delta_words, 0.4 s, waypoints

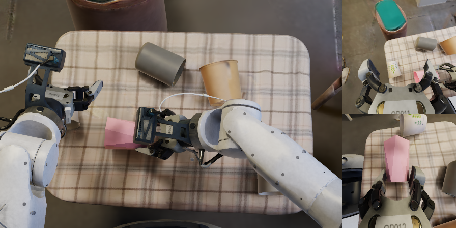R -64 1102 234, -80 59 8, 12 4 99, 61. L -200 978 330, 17 58 79, 98 -3 -19, 126. Camera 1163, 0 97 25, 100 0 0

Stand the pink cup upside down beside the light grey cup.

R up 36 away 3 tipnear 2 cw 2 tipright 5 close 2
